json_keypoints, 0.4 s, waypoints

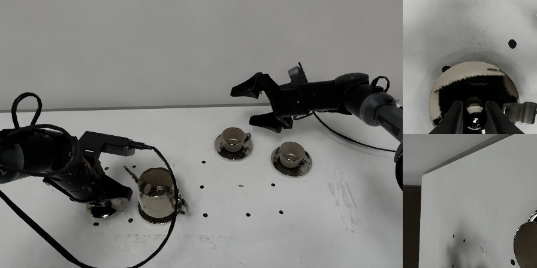R 569 -99 122, 37 83 -41, 7 -47 -88, 100. L 389 206 50, 24 -6 -97, -25 -97 -1, 16. Camera 16 3 620, 69 0 -72, -2 -100 -2
{"right": {"points": [525.4, -199.1, 171.8, 565.3, -71.1, 175.0, 573.5, -127.1, 69.4]}, "left": {"points": [360.8, 212.6, 166.0, 384.6, 188.5, 49.4, 393.7, 223.2, 49.6]}}

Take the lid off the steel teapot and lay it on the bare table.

{"right": {"points": [525.4, -199.1, 171.9, 565.3, -71.1, 175.1, 573.5, -127.1, 69.5]}, "left": {"points": [360.3, 215.7, 138.8, 386.8, 199.8, 22.4, 391.7, 219.2, 22.5]}}
